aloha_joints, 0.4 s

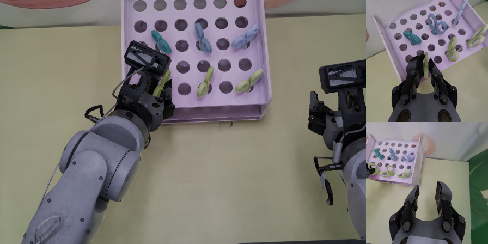R joints -87 -78 82 -130 -81 5 68, 447 -189 233, 80 14 -59, 17 -99 0, 42. L joints 74 -75 -63 -103 73 4 -47, 496 83 147, 73 -34 -60, -42 -91 0, 8. Camera 186 46 1037, 26 0 -97, 0 -100 0
[1.299, -1.313, -1.105, -1.796, 1.281, 0.067, -0.829, 0.07, -1.519, -1.363, 1.439, -2.270, -1.419, 0.089, 1.189, 0.35]

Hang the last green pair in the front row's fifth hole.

[1.299, -1.313, -1.104, -1.797, 1.282, 0.067, -0.829, 0.35, -1.519, -1.363, 1.439, -2.270, -1.419, 0.089, 1.189, 0.35]
